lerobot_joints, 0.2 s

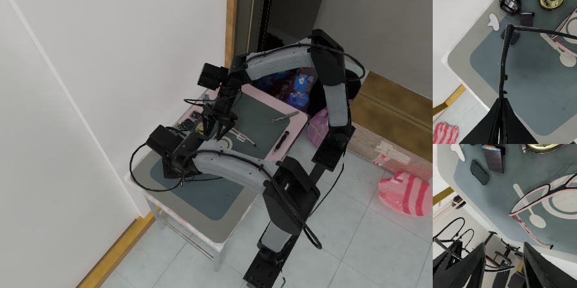R joints 23 112 83 -44 -40 64, 345 36 97, -5 68 -73, -59 -61 -53, 46. L joints 0 89 70 -51 10 46, 349 200 125, 33 -18 -93, -71 -69 -12, 5. Camera 26 499 970, 28 -43 -86, -83 -55 0
{"right_j1.pos": 23.4, "right_j2.pos": 112.0, "right_j3.pos": 83.2, "right_j4.pos": -44.2, "right_j5.pos": -40.0, "right_j6.pos": 64.4, "right_grip.pos": 47, "left_j1.pos": 0.3, "left_j2.pos": 89.5, "left_j3.pos": 69.9, "left_j4.pos": -50.8, "left_j5.pos": 10.2, "left_j6.pos": 45.5, "left_grip.pos": 5}

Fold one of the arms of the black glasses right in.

{"right_j1.pos": 23.9, "right_j2.pos": 112.5, "right_j3.pos": 84.0, "right_j4.pos": -41.6, "right_j5.pos": -42.7, "right_j6.pos": 67.7, "right_grip.pos": 48, "left_j1.pos": 0.3, "left_j2.pos": 89.5, "left_j3.pos": 69.9, "left_j4.pos": -50.8, "left_j5.pos": 10.2, "left_j6.pos": 45.5, "left_grip.pos": 0}
